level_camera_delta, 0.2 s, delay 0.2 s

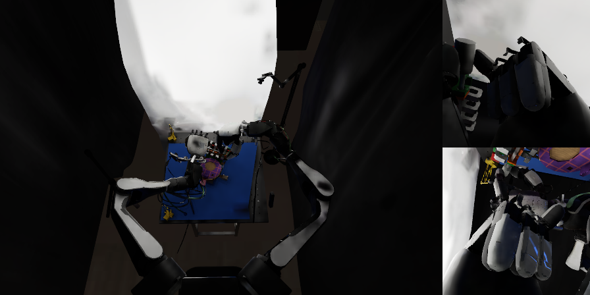R 17 997 590, -55 49 -68, 73 -11 -68, 26, tips 47 100 66, 49 48 71, 27 75 4, 40 74 -11, 54 71 -26. L -120 1103 709, 29 78 55, 28 -62 73, 17, tips 31 -96 70, 28 -55 72, 13 -73 13, 26 -76 -3, 41 -77 -15. Camera 1206, 0 85 53, 100 0 0

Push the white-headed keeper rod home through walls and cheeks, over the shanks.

R500500500500500500505t500500500i500500500 L509501496500501499483t500500500i500500500m500500500
